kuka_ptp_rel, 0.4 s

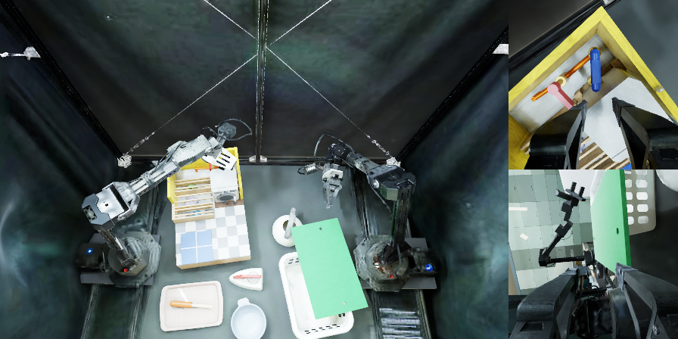R joints -68 29 11 44 121 -59, 179 -259 169, -97 22 -13, 13 -2 -99, 36. L joints 40 9 -9 6 75 -23, 304 138 231, 24 -14 -96, -49 -87 1, 25. Camera -218 11 1244, 44 0 -90, 2 -100 0

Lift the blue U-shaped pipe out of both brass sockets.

R: GRIP(35.8)
L: PTP_REL {A1 1.16, A2 4.10, A3 -0.54, A4 -0.12, A5 -3.61, A6 0.77}
L: GRIP(25.6)
